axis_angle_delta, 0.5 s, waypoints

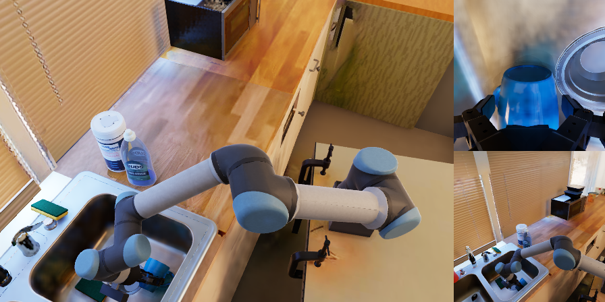R 635 335 100, -38 -30 -88, 91 -27 -31, 85. Camera 303 741 1268, 13 -64 -75, -98 -19 0

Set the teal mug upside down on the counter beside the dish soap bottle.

position: 0.0 0.0 0.0; rotation: 0.97 -0.23 0.06 0.1; gripper: 3.2
